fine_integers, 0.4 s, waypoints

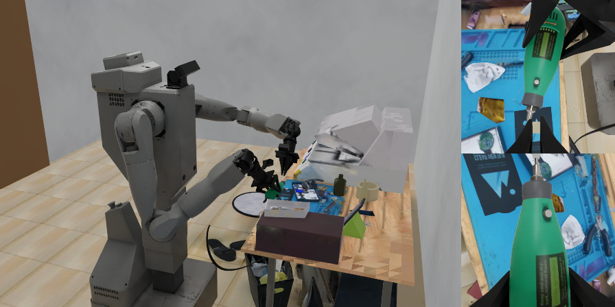R 530 -2 94, 52 38 -76, 85 -27 45, 48. L 545 98 141, -4 -62 -78, -100 5 1, 7. Base. Head 0 57. Camera 891 -1664 882, -30 89 -34, 95 32 0
53026,-235,9395,22282,18672,10623,4805,54525,9750,14120,17838,-18601,6147,688,0,0,0,0,9988

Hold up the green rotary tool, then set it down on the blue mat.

54285,-246,7500,22367,19468,9389,564,54230,14553,11738,18551,-18993,5445,385,-8,-15,6,0,9989
